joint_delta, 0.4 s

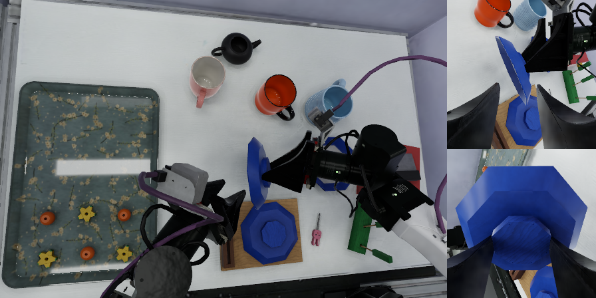R joints 22 100 63 1 -47 32, 341 -24 146, 24 89 -40, 38 -46 -80, 60. L joints -26 63 45 3 13 -34, 305 91 243, 75 -62 -24, -40 -70 59, 40. Camera 300 200 708, 15 -21 -97, -2 -98 21

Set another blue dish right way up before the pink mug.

R497605522892391622459 L510549572435556492501
